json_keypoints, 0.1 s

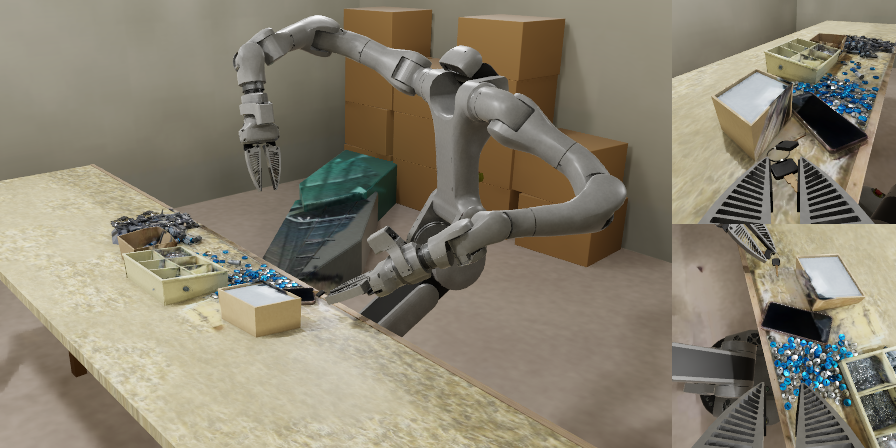R 511 -71 245, -1 37 -93, 100 3 0, 34. L 449 273 72, 66 -54 -51, -64 -77 -1, 27. Camera 961 1686 797, -32 -88 -34, -94 34 0
{"right": {"points": [512.6, -115.6, 356.3, 484.1, -71.6, 245.2, 537.6, -70.1, 244.9]}, "left": {"points": [369.5, 338.2, 134.0, 434.4, 255.1, 72.0, 464.2, 291.3, 72.5]}}

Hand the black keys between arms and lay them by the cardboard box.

{"right": {"points": [512.5, -115.8, 356.1, 484.2, -71.7, 244.9, 537.6, -70.3, 244.7]}, "left": {"points": [362.9, 358.6, 117.3, 433.7, 279.6, 57.2, 459.5, 314.5, 57.4]}}
